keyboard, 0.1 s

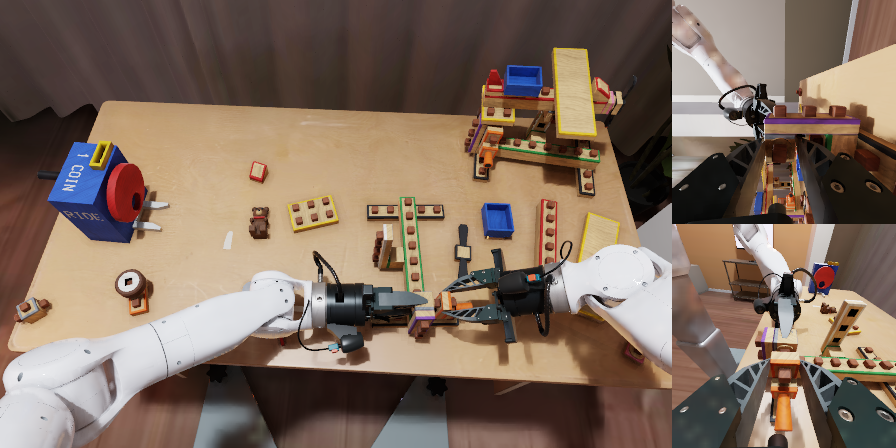R 187 726 238, -87 49 3, 0 -7 100, 30. L 140 733 240, 100 -1 1, 1 100 0, 31. Camera 829, 0 88 47, 100 0 0

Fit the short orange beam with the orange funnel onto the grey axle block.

R> a1 x30 L> x31
